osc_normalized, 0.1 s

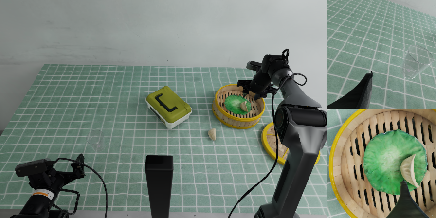R 488 -360 116, 28 -2 -96, -27 -96 -5, 39. L 171 307 130, 92 3 -39, 12 -97 22, 100. Camera -128 -4 739, 65 1 -76, 1 -100 1

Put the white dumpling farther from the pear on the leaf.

[0.000, 0.000, 0.000, 0.000, 0.000, 0.000, 0.21, 0.000, 0.000, 0.000, 0.000, 0.000, 0.000, -1.00]
